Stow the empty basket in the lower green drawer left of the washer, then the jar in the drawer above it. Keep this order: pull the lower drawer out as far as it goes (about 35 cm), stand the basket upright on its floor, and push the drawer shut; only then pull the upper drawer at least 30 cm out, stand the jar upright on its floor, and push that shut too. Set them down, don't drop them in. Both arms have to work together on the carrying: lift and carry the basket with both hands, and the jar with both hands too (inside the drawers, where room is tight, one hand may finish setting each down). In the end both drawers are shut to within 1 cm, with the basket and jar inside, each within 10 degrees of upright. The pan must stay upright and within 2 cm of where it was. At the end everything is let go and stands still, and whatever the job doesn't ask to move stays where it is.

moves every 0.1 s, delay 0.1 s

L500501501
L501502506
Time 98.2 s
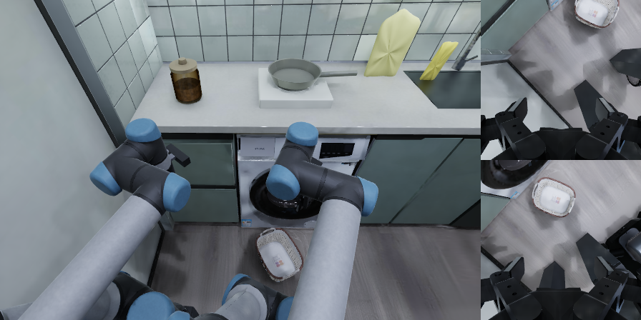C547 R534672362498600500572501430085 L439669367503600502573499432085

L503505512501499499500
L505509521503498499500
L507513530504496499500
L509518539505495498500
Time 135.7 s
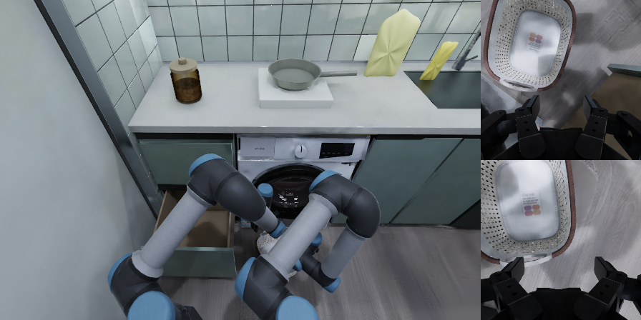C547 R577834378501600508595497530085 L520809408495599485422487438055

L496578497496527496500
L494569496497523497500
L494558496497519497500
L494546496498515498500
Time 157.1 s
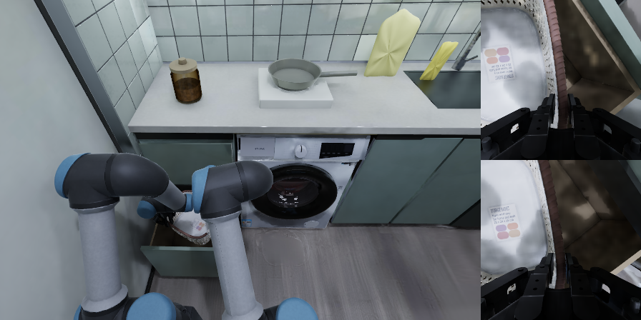C547 R459781430496600507565497576015 L402781401504598482436489424016

R501529500 L499528500
R501530500 L500528500
R501527500 L500525500
R501527500 L500525500
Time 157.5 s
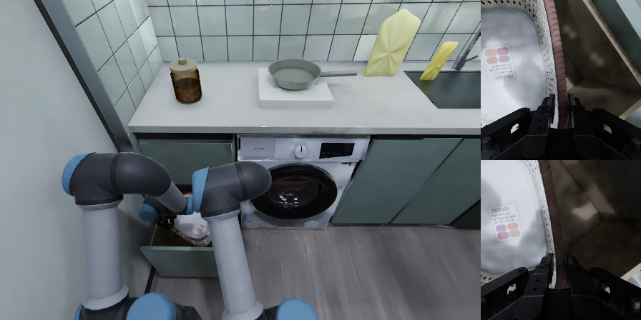C547 R459787430496600507565497576015 L402787401504598482436489424016

R501527500 L500525500
R501528500 L500526501
R501529500 L500527501
R501529500 L500528501
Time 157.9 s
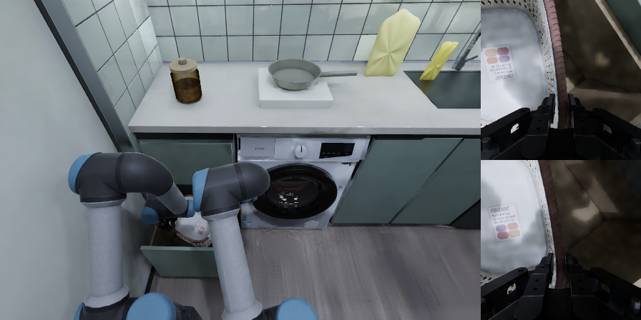C547 R459792430496600507565497576015 L402792401504598482436489424016

R501529500 L500528500
R501529500 L500528500
R501527500 L500525500
R501527500 L500525500
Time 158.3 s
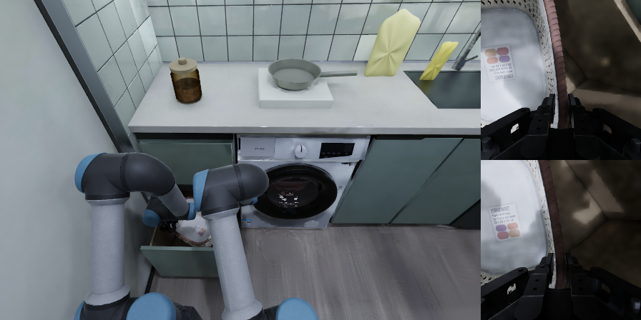C547 R459798430496600507565497576015 L402798401504598482436489424016

R501527500 L500525500
R501528500 L500526500
R501529500 L500527500
R501529500 L500528500
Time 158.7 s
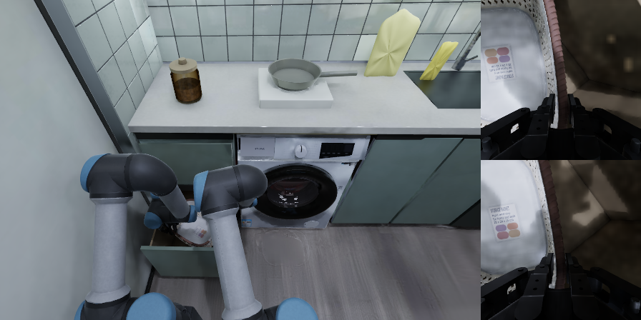C547 R459804430496600507565497576015 L402804401504598482436489424016

R501530499 L500528500
R501530499 L500528500
R501527499 L500525500
R501527499 L500525500
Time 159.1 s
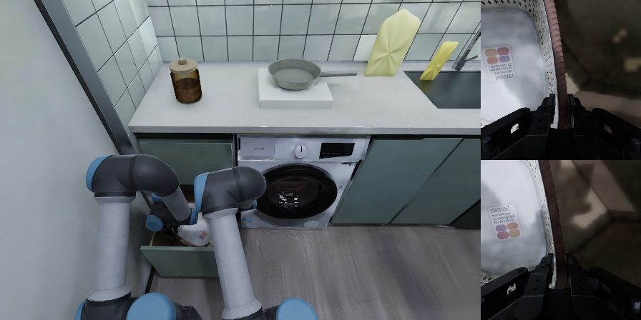C547 R459809430496600507565497576015 L402810401504598482436489424016

R501527499 L500526500
R501528499 L500527500
R501529499 L500528499
R501529499 L500528499
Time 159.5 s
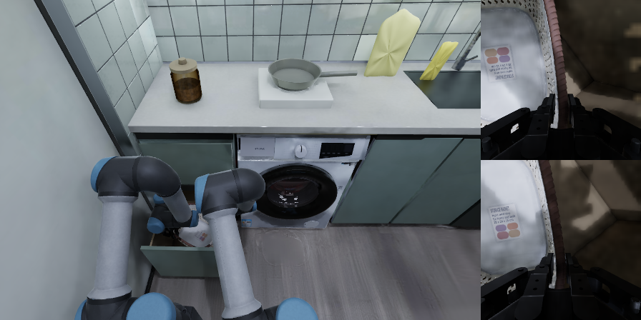C547 R459815430496600507565497576015 L402815401504598482436488424016

R501530499 L500528499
R501529499 L500528499
R501527499 L500525499
R501525499 L500524499
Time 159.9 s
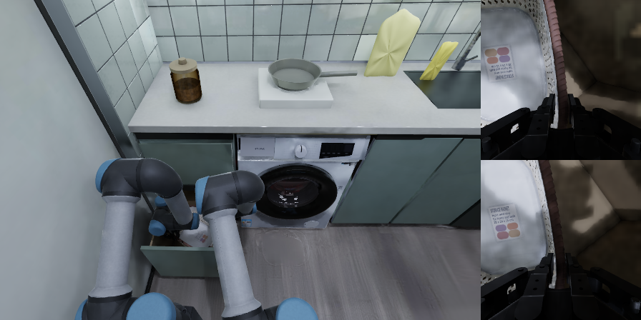C547 R459821430496600507565497576015 L402821401504598482436489424016

R501524499 L500522499
R501522499 L500521499
R501521499 L500520499
R501520499 L500519499
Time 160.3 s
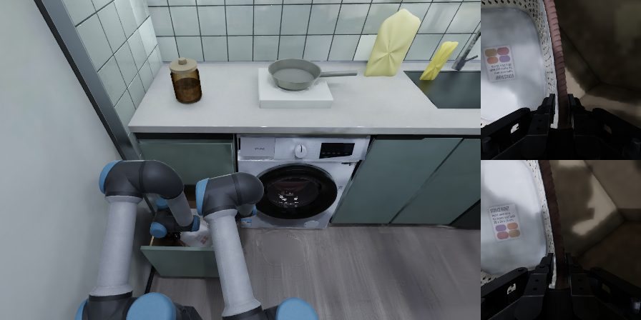C547 R459825430496600507565497576015 L402825401504598482436489424016

R501519498 L500517499
R502517498 L500516499
R502516498 L500515499
R501515498 L500514499
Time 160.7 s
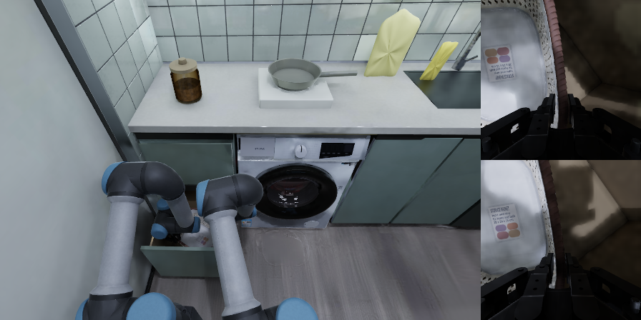C547 R459829430496600507565497576015 L402829401504598482436489424016

R501514499 L500513499
R501513499 L500512499
R501512499 L500511499
R501511498 L500510499
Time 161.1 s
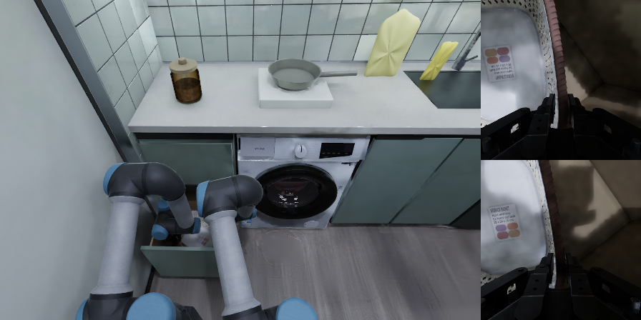C547 R459831430496600507565497576015 L402831401504598482436489424016

R502511498 L500509499
R502510498 L500509499
R501510498 L500508499
R501509499 L500508499
